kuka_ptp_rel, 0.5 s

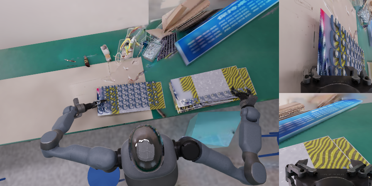R joints -128 33 91 93 76 -21 -4, 364 -754 200, 78 -32 -54, -38 -93 0, 102. L joints -14 -21 88 -72 -119 34 41, 474 300 39, 32 -78 -54, 0 -57 82, 63. Camera -3 -5 1428, 34 0 -94, -15 -99 -5

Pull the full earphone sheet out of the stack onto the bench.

R: GRIP(103.2)
L: PTP_REL {A1 -0.04, A2 -0.09, A3 0.85, A4 7.58, A5 4.72, A6 2.72, A7 8.67}
L: GRIP(63.7)
